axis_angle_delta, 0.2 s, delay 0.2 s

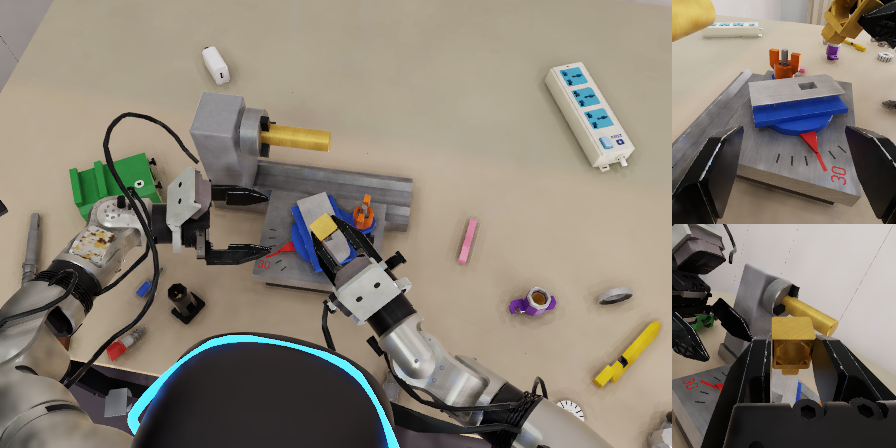R 311 49 154, 62 78 8, 72 -60 34, 25. L 325 142 97, 38 -90 -22, -92 -39 2, 70. Camera 46 -38 710, 44 13 -89, 28 -96 0

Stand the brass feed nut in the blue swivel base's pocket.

right position: 0.9 0.4 -0.5; rotation: 0.08 0.87 -0.49 12.8; gripper: 0.0
left position: 0.0 0.0 0.0; rotation: -0.03 -1.00 0.05 0.1; gripper: 7.0
